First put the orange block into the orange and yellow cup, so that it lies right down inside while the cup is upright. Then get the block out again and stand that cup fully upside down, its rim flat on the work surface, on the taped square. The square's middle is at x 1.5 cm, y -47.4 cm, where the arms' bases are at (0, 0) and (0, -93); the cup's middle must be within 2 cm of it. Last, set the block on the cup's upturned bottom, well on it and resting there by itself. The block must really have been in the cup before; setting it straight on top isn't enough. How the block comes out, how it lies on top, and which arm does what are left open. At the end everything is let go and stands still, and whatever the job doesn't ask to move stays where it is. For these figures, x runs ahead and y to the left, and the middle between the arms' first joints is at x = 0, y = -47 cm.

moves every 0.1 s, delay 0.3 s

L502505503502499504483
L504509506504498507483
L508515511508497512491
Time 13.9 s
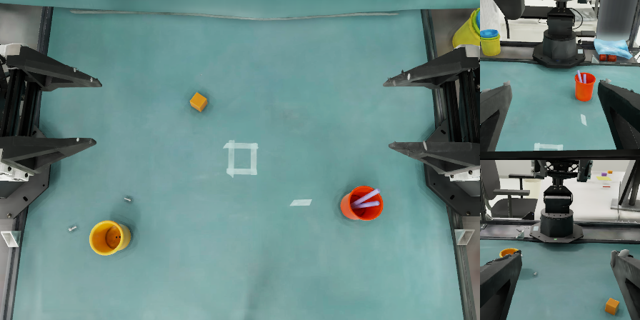C578 R548593282400501500500495600066 L462593285600504502502495400067

L510516514510496515500
L512517515511497517500
L512517515511498517500
L512517515511499517500
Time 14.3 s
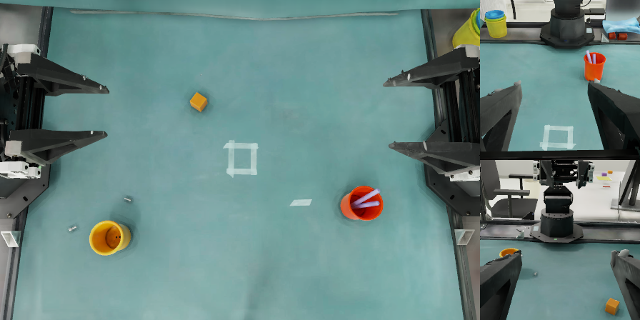C578 R548593282400501500500495600066 L464600288598518506505502400051

L512517516510499518500
L512517516508500518500
L512517516508500518500
L512517516506501518500
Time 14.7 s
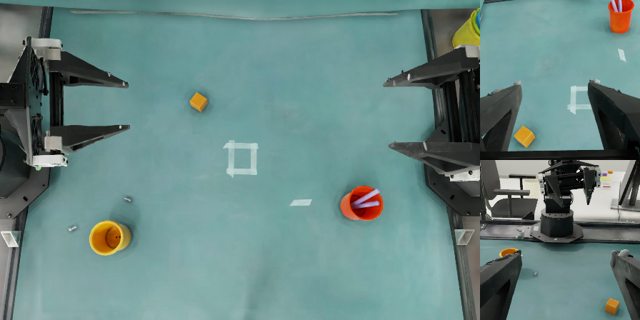C578 R548593282400501500500495600066 L467608292592537511505516401051

L513517515507502518500
L513517516506502518500
L513516515506503518500
L513517515505504519500
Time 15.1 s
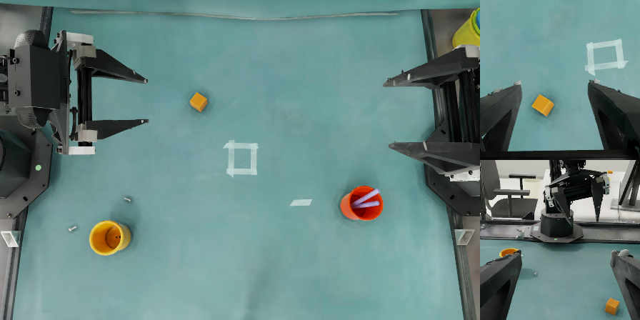C578 R548593282400501500500495600066 L470618299578560515498527404051

L513517516504505518500
L513517516503506518500
L512517516502506518500
L512517515501506518500
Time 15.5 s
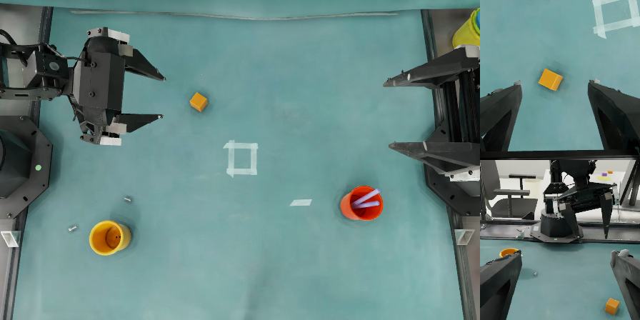C578 R548593282400501500500495600066 L473626303563576516487531406051

L513516514501506517500
L513516514500507517500
L513517514499508517500
L512517515498509517500
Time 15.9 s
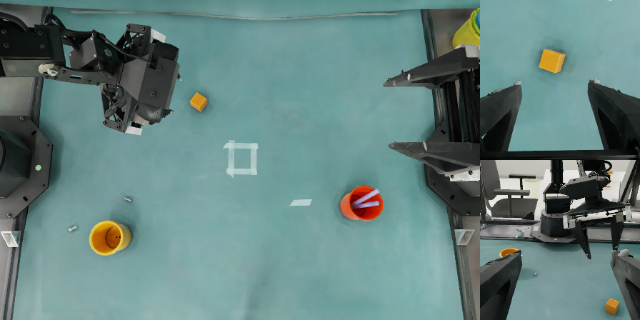C578 R548593282400501500500495600066 L477637309540591513470527409051

L511515513498508515500
L509507509498505509500
L508504506498504507500
L509503506498505506500
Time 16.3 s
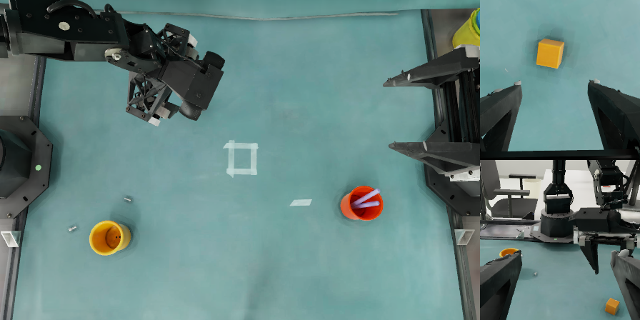C578 R548593282400501500500495600066 L480645314521597509456517412051

L508502506498505506500
L507500505499504505500
L506497504499502503500
L506496504499502502500
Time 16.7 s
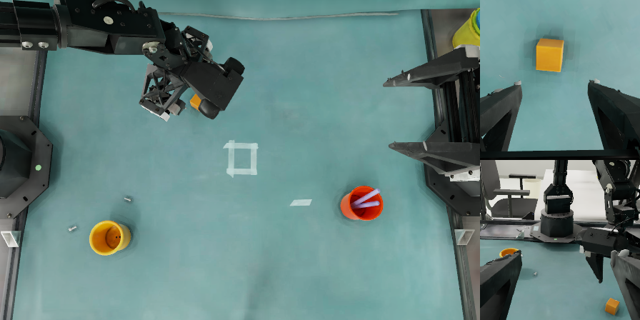C578 R548593282400501500500495600066 L481651316507600504448507415051

L506496504499503501500
L506496504499503501500
L506496503499503502500
L506493502
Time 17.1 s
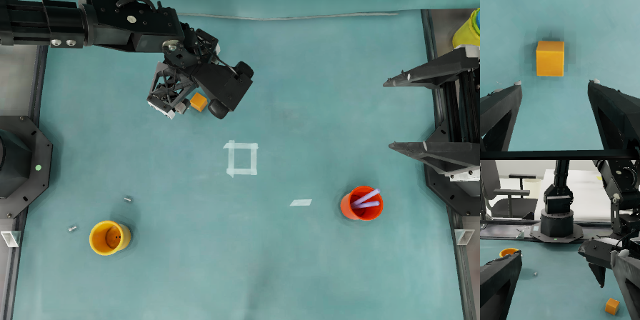C578 R548593282400501500500495600066 L482654317500600502445502417051

L505491501
L505489502501500497500
L505489502501500497500
L504489501501500497500
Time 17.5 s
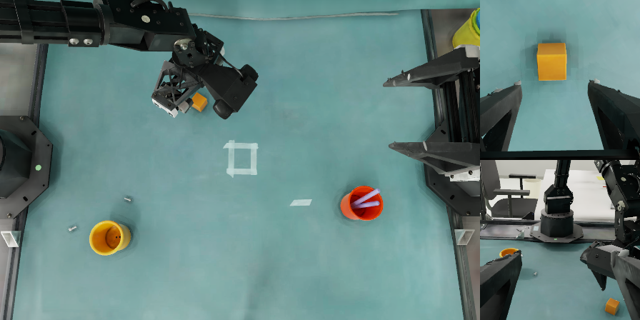C578 R548593282400501500500495600066 L482656318496600501443498418051

L505488501501500497500
L504490500
L503490501
L502492501
L502495500
L501498500
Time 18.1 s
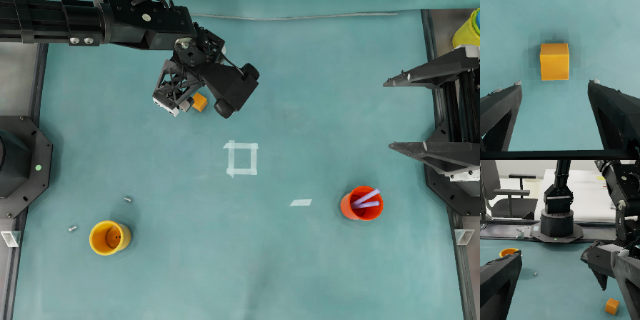C578 R548593282400501500500495600066 L483655318497600501443499418051

hold
hold
hold
L502505497
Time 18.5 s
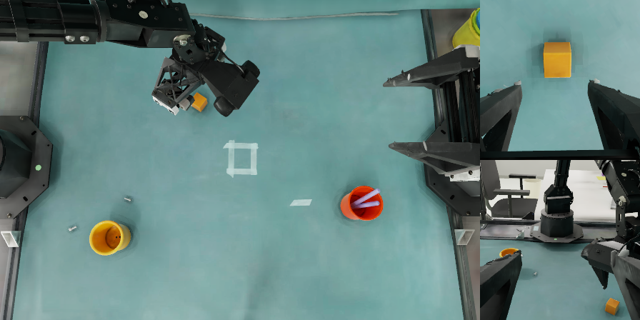C578 R548593282400501500500495600066 L484654318498600501443500418051

L504510495
L504516495500501500500
L502521494
L499524494
L497524493499502503500
L495522493499502503500
L495520493498501503500
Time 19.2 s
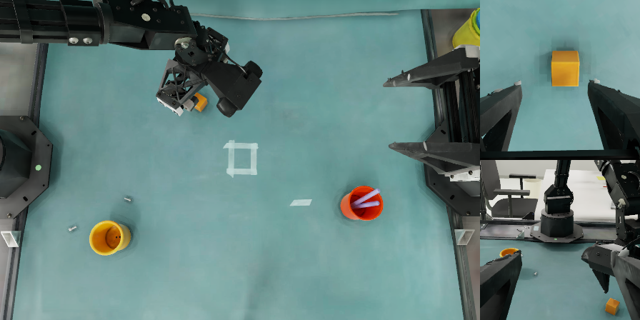C578 R548593282400501500500495600066 L486656319501600503443503418051

L495520493498501503500
L495520494499501504500
L494520494499501504500
L494518494499501503500
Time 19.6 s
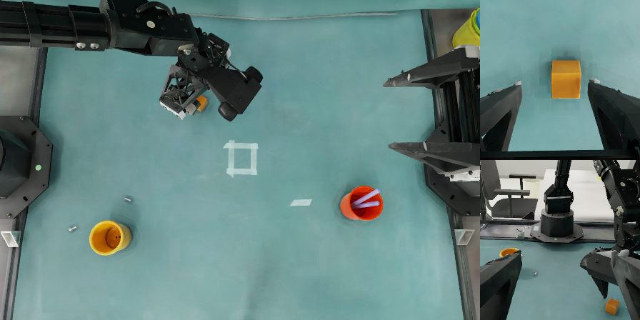C578 R548593282400501500500495600066 L486659318502600502443503418051

L494515494499502503500
L494513494499501503500
L494512494499501504500
L494512495499501504500
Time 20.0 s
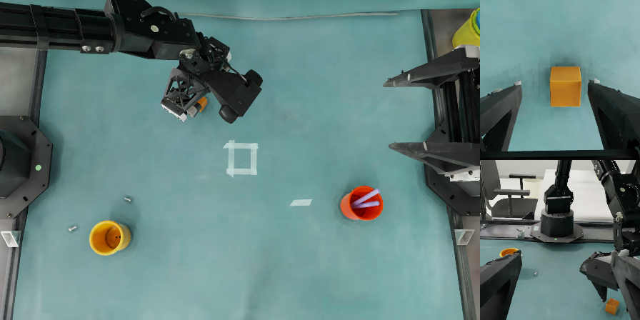C578 R548593282400501500500495600066 L486661318502600502443503418051

L494511494499502503500
L495509496499501503500
L497505497
L498503499
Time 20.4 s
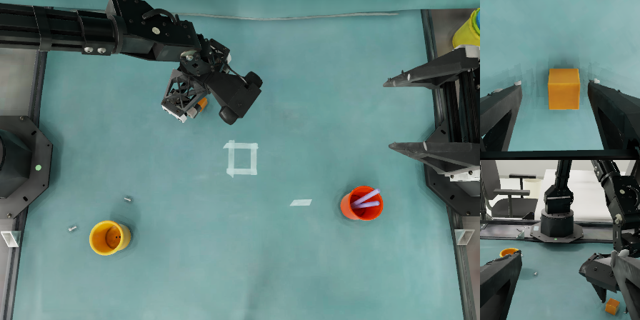C578 R548593282400501500500495600066 L486663317500600501443501418051

L499501500
hold
hold
hold
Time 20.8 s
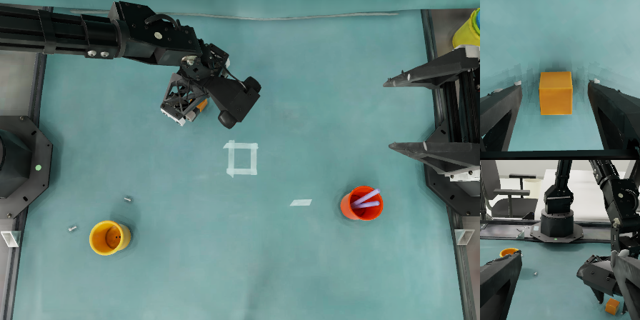C578 R548593282400501500500495600066 L485665317498600501442500418051

hold
L500500500500500500461
L500500500500500500461
L500500500500500500476
L500499500500500500489
L500500500500500500489
L500500500500500500489
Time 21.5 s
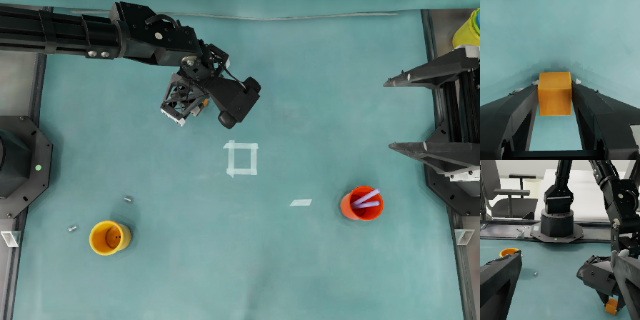C578 R548593282400501500500495600066 L485665317498600501442500418024

L498488497
L497478493500502500490
L491465481501495499490
L486458471501488498490
L484463465501485498490
L482472465500486498490
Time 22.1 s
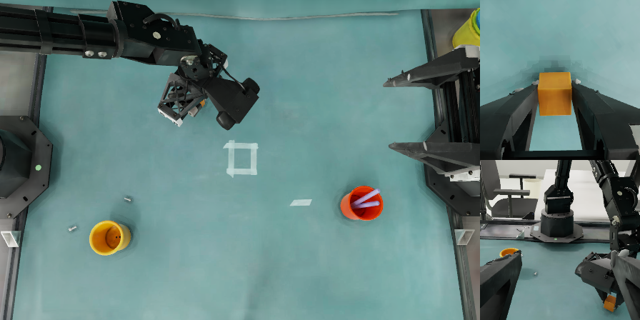C578 R548593282400501500500495600066 L483662315496600501443498418024

L483477468500487498490
L483481468500488499490
L482483466500489499490
L482485466500490499490
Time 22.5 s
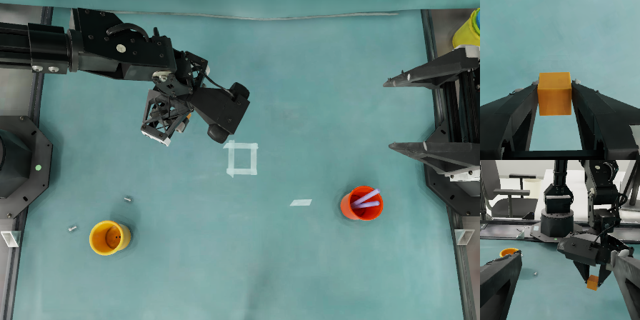C578 R548593282400501500500495600066 L477651303497600501457500410024

L482487466500490499490
L481488465500490499490
L482490466500491499490
L482491466500492499490
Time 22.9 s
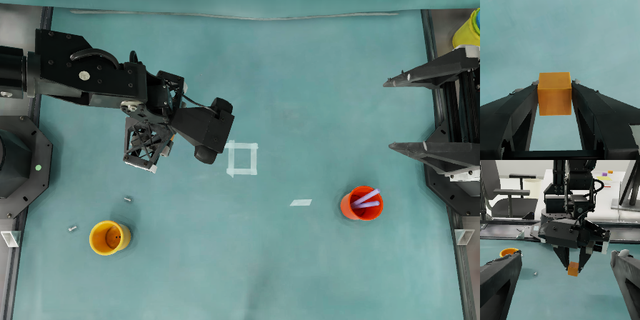C578 R548593282400501500500495600066 L470646290497600501472500404024

L480493465501492499490
L481494466500492499490
L481496465500494500490
L481496466500494500490
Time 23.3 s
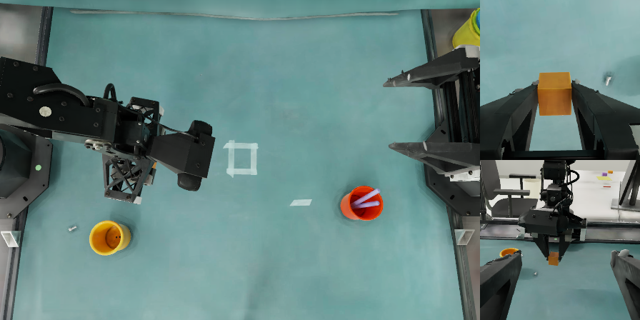C578 R548593282400501500500495600066 L464643277498600501484500401024

L481498466500494500490
L482499467500495499490
L483501471500495500490
L486501475500496499490
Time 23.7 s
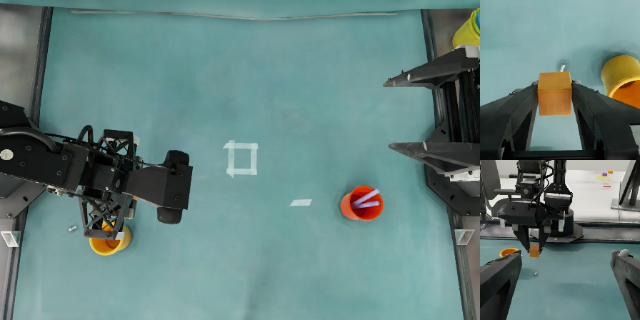C578 R548593282400501500500495600066 L458642266498600501491500400024

L489501479500497499490
L493500485
L494501489500498500490
L495502491
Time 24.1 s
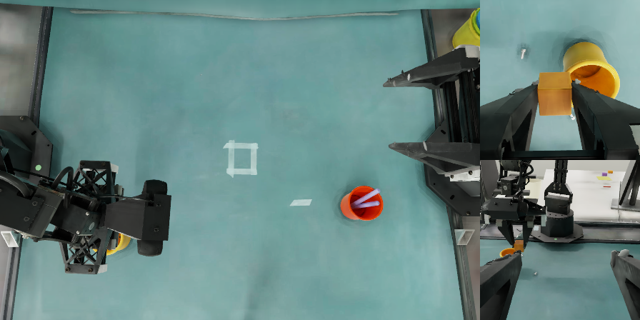C578 R548593282400501500500495600066 L452643256498600500497500400024

L496502492500498500490
L497502492500498499490
L497503493
L496502493501498500490
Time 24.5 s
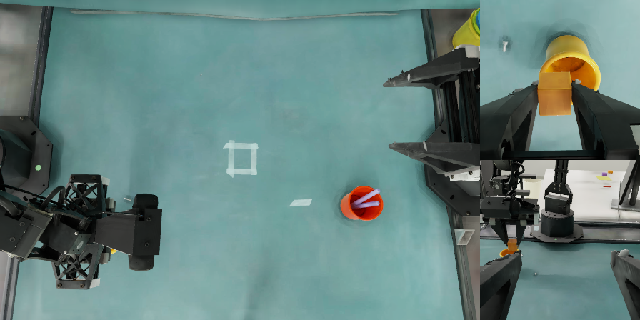C578 R548593282400501500500495600066 L450643252498600500498500400024

L496503493
L498502496
L499502499
L501502500
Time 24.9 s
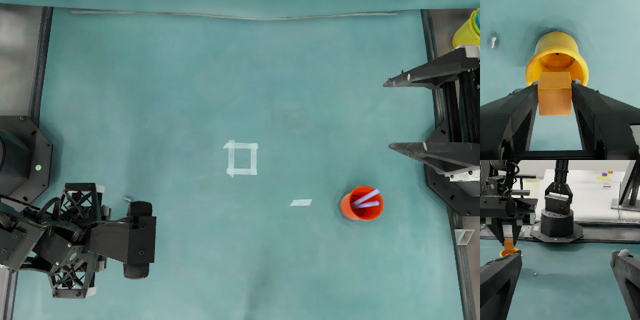C578 R548593282400501500500495600066 L448643248499600500500500400024

L500502500
L501502500
L500502500
hold
hold
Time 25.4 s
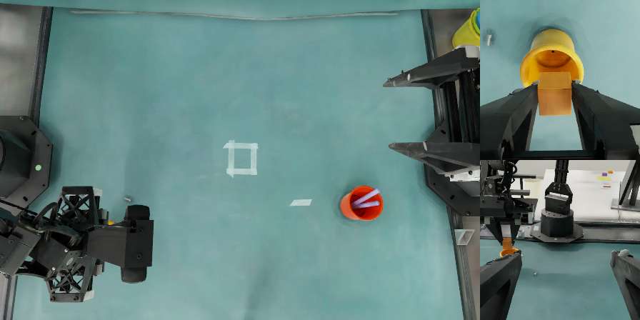C578 R548593282400501500500495600066 L448643248499600500500500400024

hold
L499506501
L498511502
L497516502
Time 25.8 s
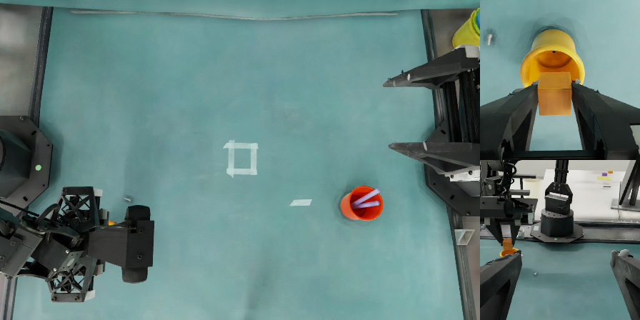C578 R548593282400501500500495600066 L448644248499600501501501400024

L498517502
L498516501
L499513501
L499509501
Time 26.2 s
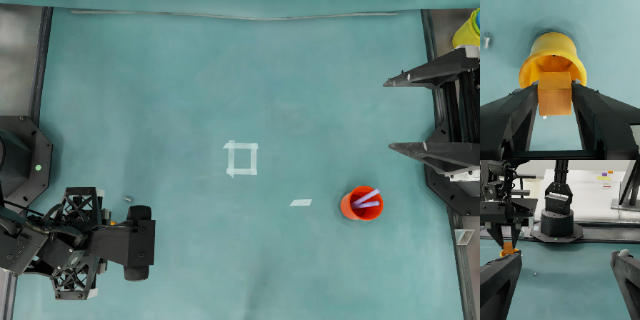C578 R548593282400501500500495600066 L447648248499600501501501400024

L499509501
L498509501
L498509501
L499509501
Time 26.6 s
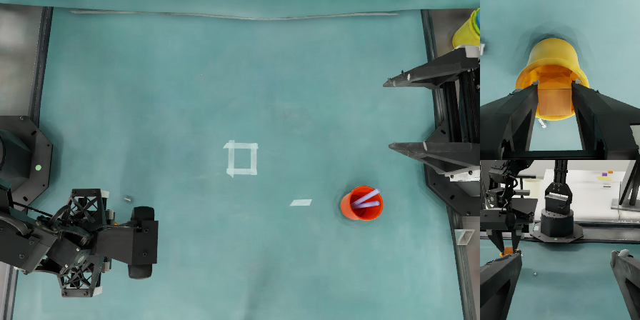C578 R548593282400501500500495600066 L447651248499600501501501400024

L499506502
L499503501
L498502501
L498502501
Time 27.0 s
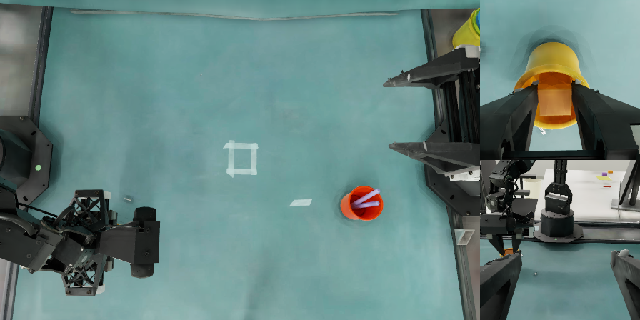C578 R548593282400501500500495600066 L447654248499600501501501400024

L499501501
L499501501
L499501501
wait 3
L500500500500499500514
L500500500500500500507
hold
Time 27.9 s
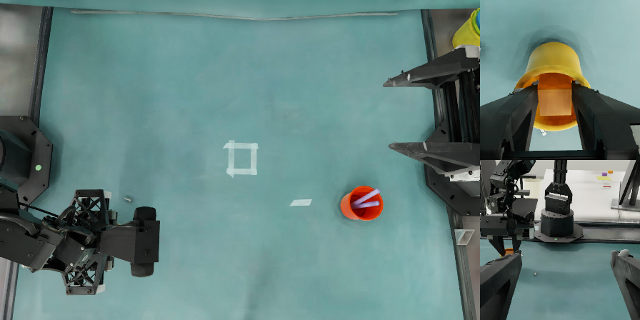C578 R548593282400501500500495600066 L447655248499600501501501400024

hold
hold
hold
hold
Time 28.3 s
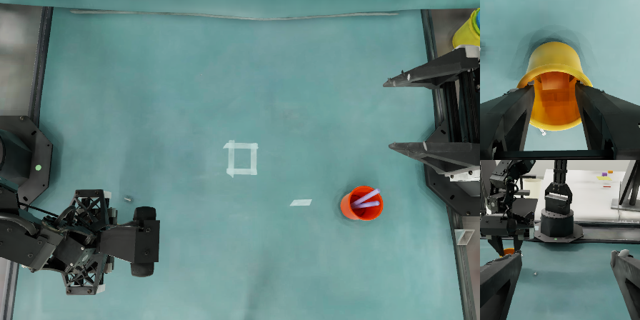C578 R548593282400501500500495600066 L447655248499600501501501400031

L499492500
L498485500
L497484499
L497487498
L496491496498500497500
L495493496
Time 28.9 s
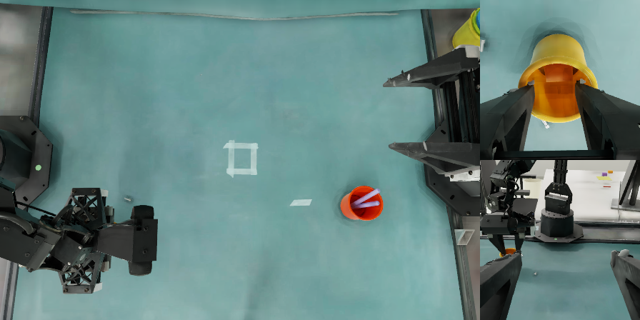C578 R548593282400501500500495600066 L445653249497600502501502400031

L493495498
L495495499
L497496499
L499497499
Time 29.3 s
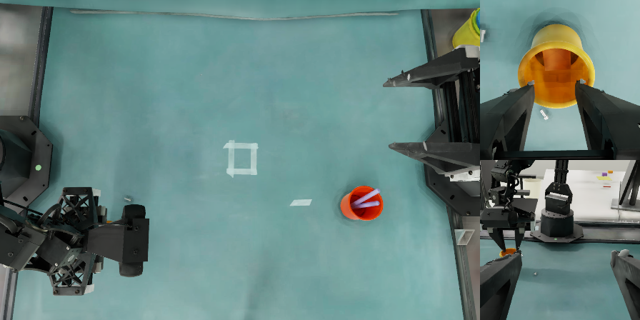C578 R548593282400501500500495600066 L444651249498600501501501400031

L499498498
L499498498
L499498498
hold
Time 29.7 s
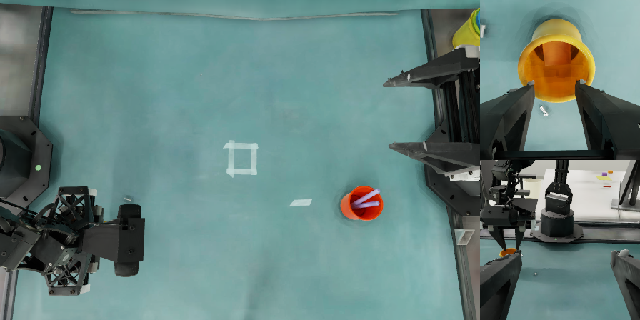C578 R548593282400501500500495600066 L443650249499600501501501400031

hold
hold
hold
L500500501500500500536
